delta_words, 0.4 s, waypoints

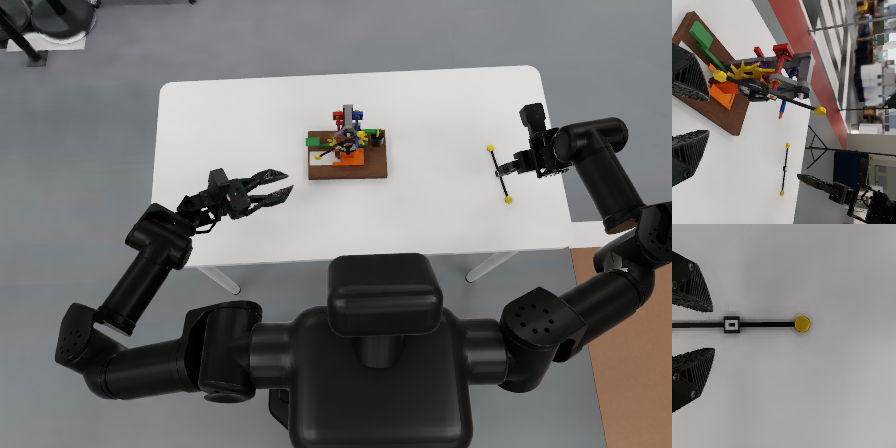R 476 1184 530, -3 97 25, 98 -2 20, 33. L -130 1066 446, 83 33 44, 47 -1 -88, 27. Camera 1250, -1 95 30, 100 1 0

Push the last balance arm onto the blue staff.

R left 8 down 52 away 16 tipnear 1 open 1 L open 1
